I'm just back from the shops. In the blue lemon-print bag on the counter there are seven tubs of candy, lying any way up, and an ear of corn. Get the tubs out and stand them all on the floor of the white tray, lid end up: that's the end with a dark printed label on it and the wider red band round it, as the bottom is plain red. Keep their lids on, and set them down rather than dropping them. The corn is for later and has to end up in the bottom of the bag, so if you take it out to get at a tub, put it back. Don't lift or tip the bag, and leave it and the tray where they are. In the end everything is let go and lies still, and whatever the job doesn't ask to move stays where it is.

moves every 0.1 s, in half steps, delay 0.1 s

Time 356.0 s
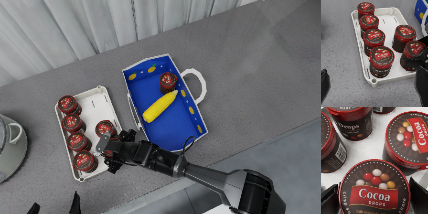C566 R455684298443578527542500591070 L431648256485553584599501517091

R510432502493512506500
R520414525498526510500
R532406550504538512500
R562416592516552504500
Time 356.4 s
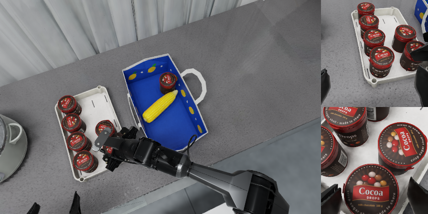C566 R456675299444577530550502586070 L431648256485553584599501517091

R588426624527562498500
R610454644522584500500
R624478652514602508500
R633492649516614519500
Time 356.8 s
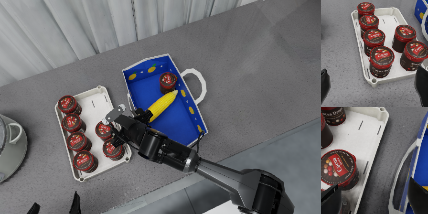C566 R469665318459572557579496562070 L431648256485553584599501517091

R641500648521618524500
R639510635531604513500
R640516622538590498500
R622508597539568488500
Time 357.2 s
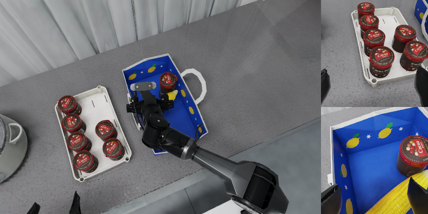C566 R489666341492561578600505506070 L431648256485553584599501517091

R606500578537552483500
R579490554531536482500
R565484537525528482500
R549484522518522483500
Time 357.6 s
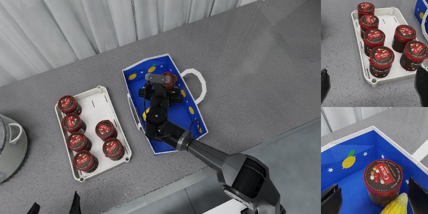C566 R500668353511549586599506484070 L431648256485553584599501517091

R542484513513516484500
R538484507511514485500
R536482506509514484500
R536484506509514484500
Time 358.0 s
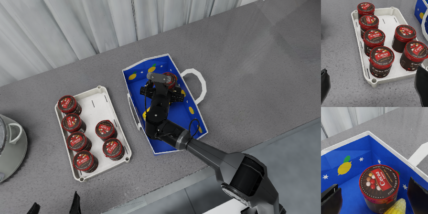C566 R501668354513547587598506482070 L431648256485553584599501517091

R536482506509512482500
R531484504508510486500
R523488503506508490500
R514494502503506493500
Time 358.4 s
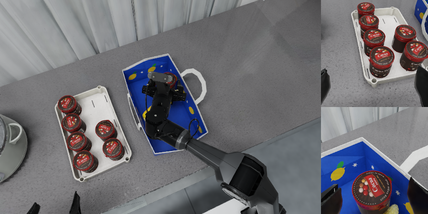C566 R504667355519543588598502478070 L431648256485553584599501517091

R509500499
hold
hold
hold
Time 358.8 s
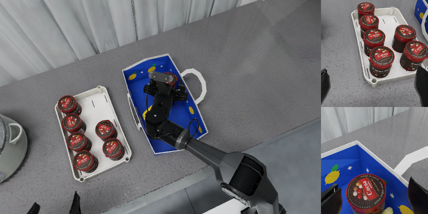C566 R506666355521542588597500476070 L431648256485553584599501517091

hold
R494502510501500503500
R490502524505502504500
R489512543507504503500
R490520556509506504500
R497532544507508503500
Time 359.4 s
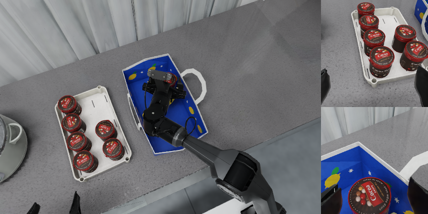C566 R505668359523540588597500475070 L431648256485553584599501517091

R500540526503508503500
R500544511501506503500
R498544504499504502500
R499538502
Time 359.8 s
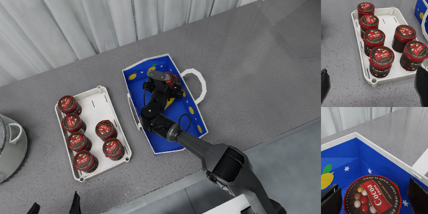C566 R505677364527540588596498471070 L431648256485553584599501517091

R497534501499500502500
R497522501
R498510499
R498498499502500505492
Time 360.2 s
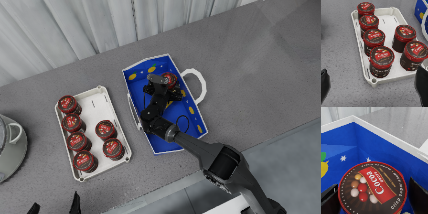C566 R505683364528540587596497471070 L431648256485553584599501517091

R500494500502500505492
R500492500500500504485
R503494499500500504492
R501494498500500504492
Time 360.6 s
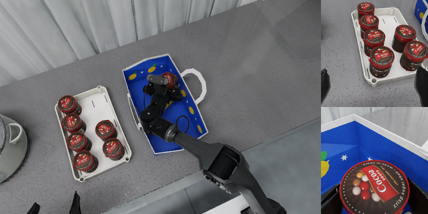C566 R504684364527540587596498471065 L431648256485553584599501517091

R501494498500500504492
R500496500
R498496499
R498498499
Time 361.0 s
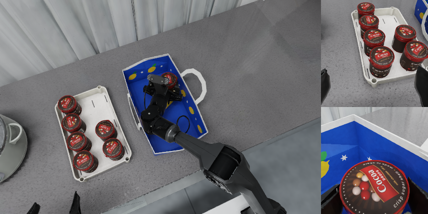C566 R505684364527540587596499471065 L431648256485553584599501517091

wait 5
R493468495504498502490
R491440490506498502490
R467414485505490504490
R444398479501480507490
R410376478502460512490
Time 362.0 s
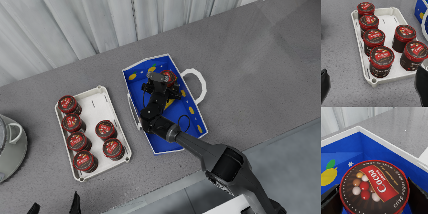C566 R502677363524541588596503473065 L431648256485553584599501517091

R382360478503444514490
R352342472512426518490
R337330466520414521490
R319350452527406518490
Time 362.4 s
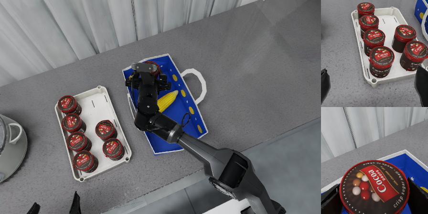C566 R485657360495542591599512500065 L431648256485553584599501517091

R304368441533400514490
R301400432540402514490
R305426427543406516490
R336470442539422511490
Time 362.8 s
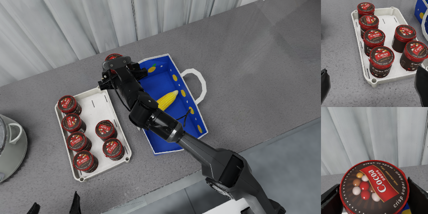C566 R458642354452530582587514547065 L431648256485553584599501517091

R365496454536436506490
R401498466532452507490
R426484474530464512490
R449456481524474521490
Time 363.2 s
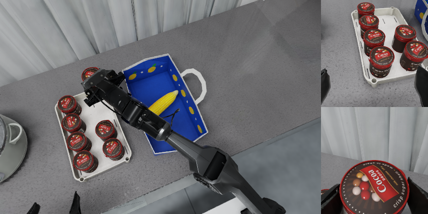C566 R439654349431529567570500572065 L431648256485553584599501517091

R466434484522480526490
R476414484518484531490
R482406486515488532490
R485408485513490531490
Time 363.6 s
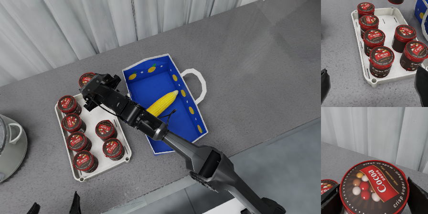C566 R436659349428529563565495576065 L431648256485553584599501517091

R486408486513490531490
R486410486511490531490
R486410486513490531490
R488416487512492529490
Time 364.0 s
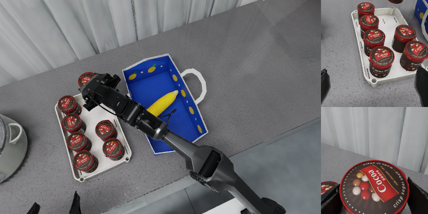C566 R435658348427528562564497577065 L431648256485553584599501517091

R491430490512494524490
R493446491508496518490
R494464493505496513490
R497482497503498508490
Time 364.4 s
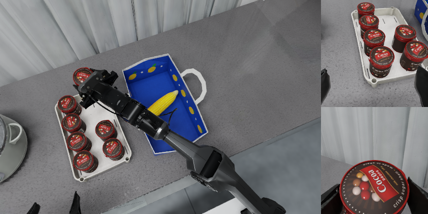C566 R434650348423518562563499578065 L431648256485553584599501517091

R499494497
hold
R499508502
R499510502
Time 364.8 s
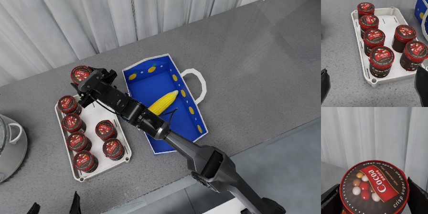C566 R434647347422514561562501579065 L431648256485553584599501517091

R499508502
R499508502
R499508502
R499508502
R499508502
R499506502
R500506500
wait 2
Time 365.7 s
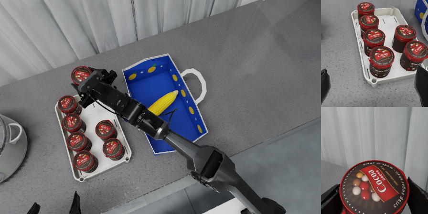C566 R434648347422515561562500578065 L431648256485553584599501517091

hold
R501496498
R501496498
R500494500
R501494498
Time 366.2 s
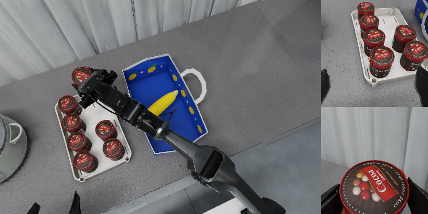C566 R434649347423516561562500578065 L431648256485553584599501517091

R501494498
R500494500
R498496499
R500496500
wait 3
R497522503496500494490
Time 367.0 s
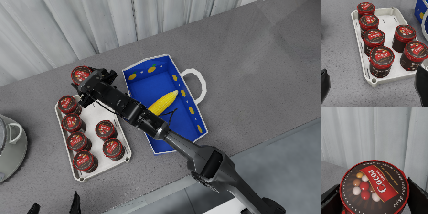C566 R434648347422515561562500578065 L431648256485553584599501517091

R496542505493500491490
R495570507489500485490
R494594509487502479490
R494624509485502474490
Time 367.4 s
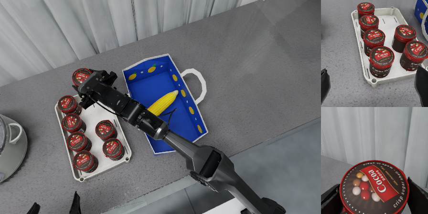C566 R433652347423520561562499579065 L431648256485553584599501517091

R496644509482502471490
R498640506481500473490
R498628504484500476490
R499598502487500484490
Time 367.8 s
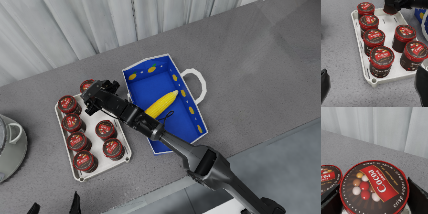C566 R433673348427536559562498578065 L431648256485553584599501517091

R501574503491500490490
R501546503496500494490
R499526502
R498512504502500501514
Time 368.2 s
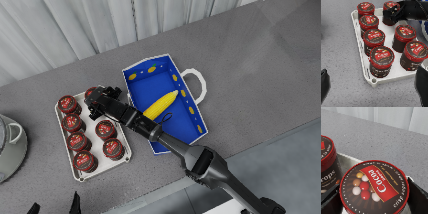C566 R433683348429542557562498579065 L431648256485553584599501517091

R501512503500500500511
R501512503500500500506
R504518502
R506518502
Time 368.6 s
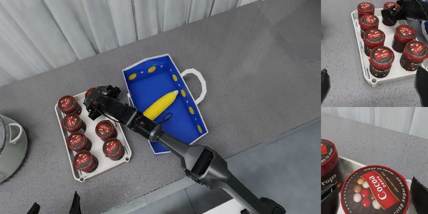C566 R432683348428540557561498579075 L431648256485553584599501517091

R504514502
R506502500
R507494499498500499500
R516470492496500500500
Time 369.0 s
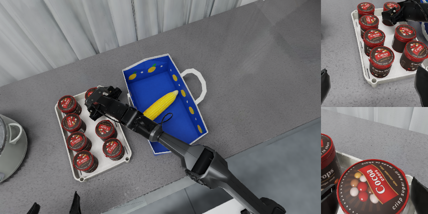C566 R433684348429542557562498579075 L431648256485553584599501517091

R521446485
R551440469490500492500
R578446456482502480500
R613468440473504472500
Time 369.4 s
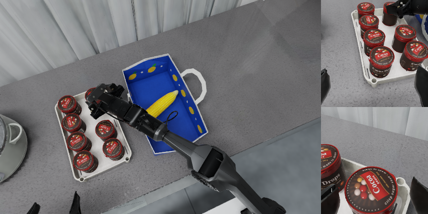C566 R439675345430544556562500578075 L431648256485553584599501517091

R634486431466504467500
R648502424465504469500
R650512423465504470500
R649518420469506476500
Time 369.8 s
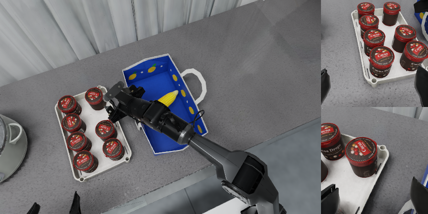C566 R461665334438561550565503576075 L431648256485553584599501517091

R645520421470506479500
R642522422474506485500
R639522423479506487500
R636520426484508491500
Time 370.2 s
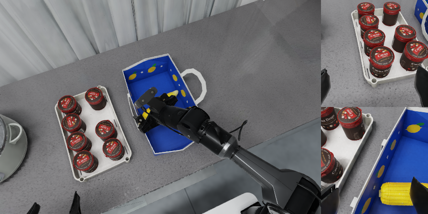C566 R487659322444568546568507573075 L431648256485553584599501517091

R633520429488508493500
R630518434495510496500
R629516438499510497500
R617516446507512499500
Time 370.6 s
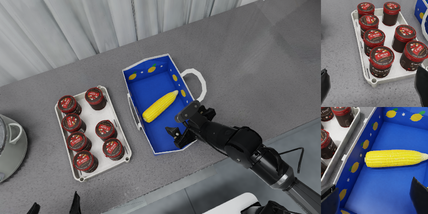C566 R512651309444564552573507568075 L431648256485553584599501517091

R606514457512512498500
R579522472510510496500
R559524487509508493500
R532532502502506490500
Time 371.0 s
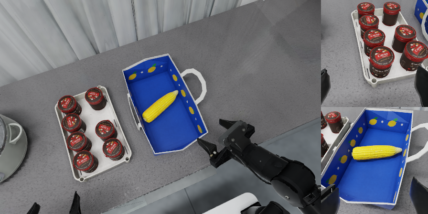C566 R532644299445552565577503563075 L431648256485553584599501517091

R515538511496504490500
R497546518489502489500
R486550523486500488500
R481552525484498487500
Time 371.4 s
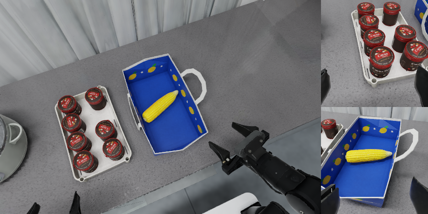C566 R538642296446547570579499561075 L431648256485553584599501517091

R481552527484498487500
R479552526484498487500
R478552523483498489500
R480548522484498491500
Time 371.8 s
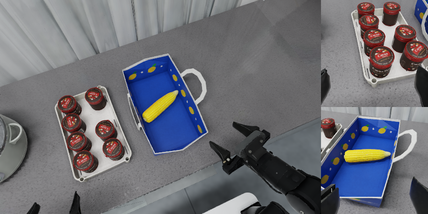C566 R538642297447547571579498561075 L431648256485553584599501517091

R482542518486498492500
R486532514490500494500
R494518509493500495500
R498508504
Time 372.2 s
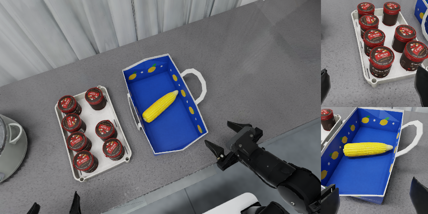C566 R536647299448553567579499562075 L431648256485553584599501517091

hold
hold
hold
hold
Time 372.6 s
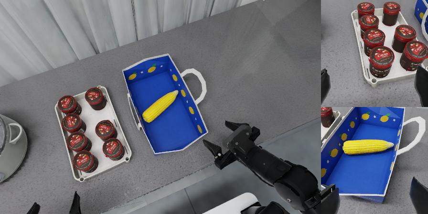C566 R535648300449554566579499562075 L431648256485553584599501517091

hold
hold
hold
hold
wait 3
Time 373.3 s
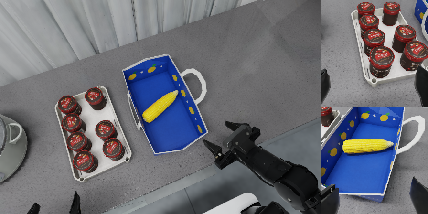C566 R535648300449555566579499562075 L431648256485553584599501517091

hold
hold
hold
hold
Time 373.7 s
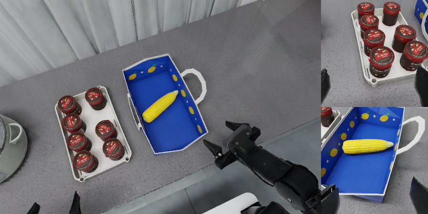C566 R535648300449555566579499562075 L431648256485553584599501517091

done
